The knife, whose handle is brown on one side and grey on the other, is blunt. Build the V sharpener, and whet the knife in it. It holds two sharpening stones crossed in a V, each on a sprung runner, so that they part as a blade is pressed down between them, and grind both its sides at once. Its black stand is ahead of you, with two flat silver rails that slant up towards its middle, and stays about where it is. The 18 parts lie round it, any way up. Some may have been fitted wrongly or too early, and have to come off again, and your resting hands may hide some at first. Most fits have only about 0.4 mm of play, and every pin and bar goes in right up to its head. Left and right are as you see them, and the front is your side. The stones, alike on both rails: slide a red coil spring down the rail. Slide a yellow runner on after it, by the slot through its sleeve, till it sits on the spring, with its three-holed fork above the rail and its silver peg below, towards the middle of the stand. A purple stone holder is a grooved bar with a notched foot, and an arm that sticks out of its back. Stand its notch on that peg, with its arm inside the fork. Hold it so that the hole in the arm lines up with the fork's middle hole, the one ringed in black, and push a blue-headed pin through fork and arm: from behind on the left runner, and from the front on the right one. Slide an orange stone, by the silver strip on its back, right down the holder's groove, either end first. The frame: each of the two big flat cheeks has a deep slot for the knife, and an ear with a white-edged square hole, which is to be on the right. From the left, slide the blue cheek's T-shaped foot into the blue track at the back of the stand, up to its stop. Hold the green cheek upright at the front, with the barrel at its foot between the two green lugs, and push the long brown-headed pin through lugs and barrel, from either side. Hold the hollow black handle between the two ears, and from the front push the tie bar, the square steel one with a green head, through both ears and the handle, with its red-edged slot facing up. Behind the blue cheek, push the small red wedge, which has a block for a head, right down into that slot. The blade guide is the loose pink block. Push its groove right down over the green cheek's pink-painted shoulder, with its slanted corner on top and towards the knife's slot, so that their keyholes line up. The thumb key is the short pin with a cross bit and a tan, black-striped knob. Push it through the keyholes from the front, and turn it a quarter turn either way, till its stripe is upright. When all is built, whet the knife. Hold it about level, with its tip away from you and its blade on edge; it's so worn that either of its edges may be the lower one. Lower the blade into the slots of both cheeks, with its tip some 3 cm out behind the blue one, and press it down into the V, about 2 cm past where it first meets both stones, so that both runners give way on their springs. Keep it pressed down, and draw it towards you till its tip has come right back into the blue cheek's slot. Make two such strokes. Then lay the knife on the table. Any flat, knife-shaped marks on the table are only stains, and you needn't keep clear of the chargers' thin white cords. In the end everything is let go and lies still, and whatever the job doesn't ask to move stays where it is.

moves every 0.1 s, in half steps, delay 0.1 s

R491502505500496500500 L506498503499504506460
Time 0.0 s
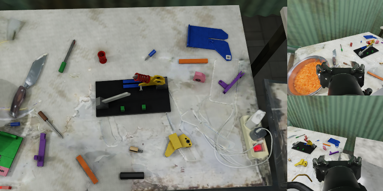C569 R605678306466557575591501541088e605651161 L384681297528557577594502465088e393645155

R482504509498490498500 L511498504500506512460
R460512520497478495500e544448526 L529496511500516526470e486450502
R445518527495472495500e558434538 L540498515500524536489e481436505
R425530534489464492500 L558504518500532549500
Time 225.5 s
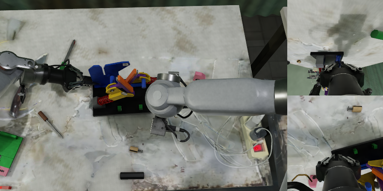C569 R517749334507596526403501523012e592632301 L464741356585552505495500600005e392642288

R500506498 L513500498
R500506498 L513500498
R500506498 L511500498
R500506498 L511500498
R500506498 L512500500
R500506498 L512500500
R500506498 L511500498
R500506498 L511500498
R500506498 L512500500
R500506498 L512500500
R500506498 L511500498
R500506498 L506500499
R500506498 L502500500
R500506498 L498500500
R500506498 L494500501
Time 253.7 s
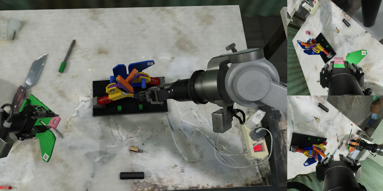C569 R494681319429567520432441456020e628627263 L440705314543586526453547425037e387569240

R486498500 L594456542490458464490
R494498501 L593456540488458463490
R496498501 L591456540486460463490
R496498501 L593456540486462461490
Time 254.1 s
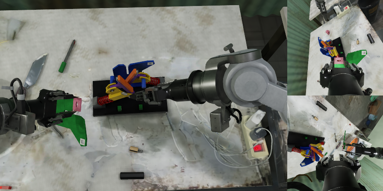C569 R492681319427565519435439455020e628628263 L457696324554576536492547412037e385572242

L585460539486466463490e474540524
Re500484500 L580464532486470465490e475542526
Re500482500 L565468525489476470490
L552474519492482476490
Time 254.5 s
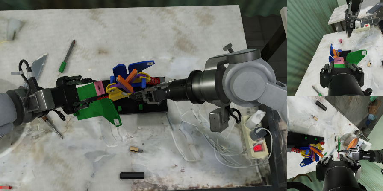C569 R491681319426565519435439455020e628627264 L472689332562566543526535410037e381579247

L534484512493488483490
L523488506496492487490
L511492504499496494490
L506494499
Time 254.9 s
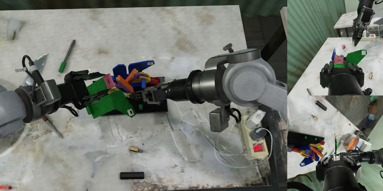C569 R491681319426565519435439455020e628626264 L478686334564561546537528412037e380581250

L505496497
L505498497
L505498497
L505498497
L504498499
L504498499
L504496499
L504496499
L502496498
L502496500
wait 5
R494508501
R485516504
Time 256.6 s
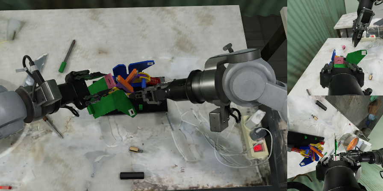C569 R491680319426565519435439454020e627626264 L479686334565560546537528411037e380582250

R473528505498500502500
R466536508
R468534507
R473528505
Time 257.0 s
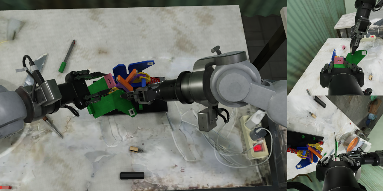C569 R485685321426564519435439454020e624627270 L479686334565560546537528411037e380582250

R483520503
R491514503
R498508502498500500480
R500506500498500500480
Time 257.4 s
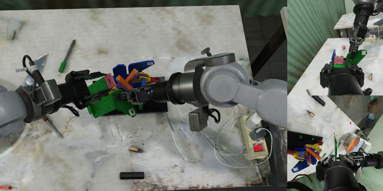C569 R482688321426564519436438455016e622628274 L479686334565560546537528411037e380582250

R502504500498500500488
hold
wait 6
L500500500500500500514
L500500500500500500508
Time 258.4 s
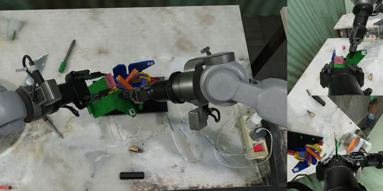C569 R482689322426564518435438455005e622629274 L479686334565560546537528411037e380582250

L500500500500500500506
hold
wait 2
L491494492
L482486487
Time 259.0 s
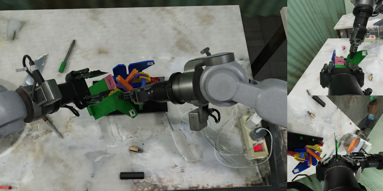C569 R482689321426565518435438455005e622629274 L479685334565560546537528411044e379582249

L471474477
L462464471
L470468477
L478478486
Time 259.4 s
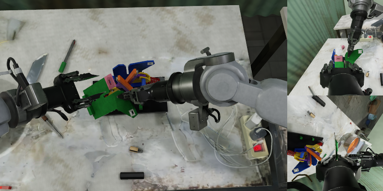C569 R482689321426565518435438455005e622629274 L473680330565560546537528411044e376582238

L489492492
L496498497
L501502496
L501502496
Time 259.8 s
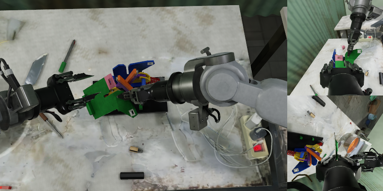C569 R482689322426565518435438455005e622629274 L471678328565560547537528412044e375582233

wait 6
R511498498504498501497 L492500497501500504491
R523494498506496499497 L483500493503502509491
R545496496515486496497 L467508488509506520494
R559494498523476496497 L452516486513508531500
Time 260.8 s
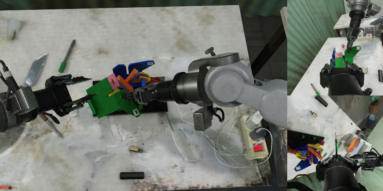C569 R485688321426564518437441450005e624629271 L468678327563563547535531412037e375581231

R568510507532464489497 L440532482515512543500
R566524515540454482497 L434544485515514553500
R553540521537450476496 L436558485513518557500
R538546527536450470497 L439564488511520557500e536466537
